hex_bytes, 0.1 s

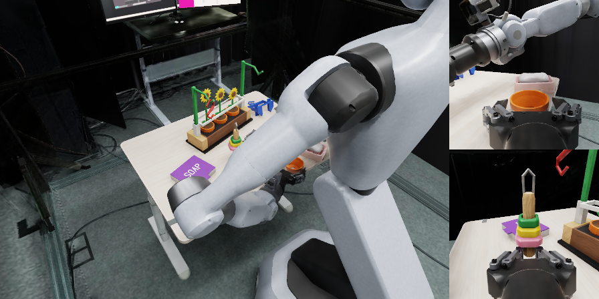R 35 759 822, -89 34 -29, -31 1 95, 22. L 266 792 781, 55 18 82, 83 -1 -56, 89. Camera 825, -1 67 74, 100 1 0

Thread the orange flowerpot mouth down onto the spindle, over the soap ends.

800800800800800800FFF800800800800800800741
